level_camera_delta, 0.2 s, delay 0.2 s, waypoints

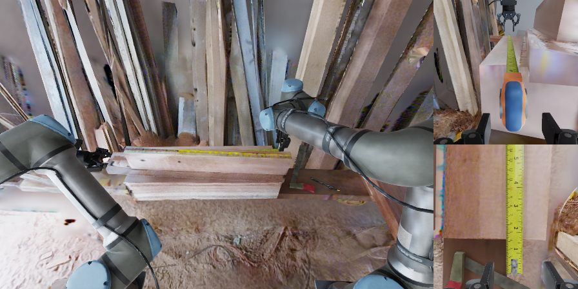R 298 804 686, 2 99 -11, -4 11 99, 54. L -496 869 644, 99 16 2, 4 -11 -99, 57. Camera 994, 0 76 65, 100 0 0

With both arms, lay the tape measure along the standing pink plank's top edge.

R501512498500501500488 L516501501500500501499
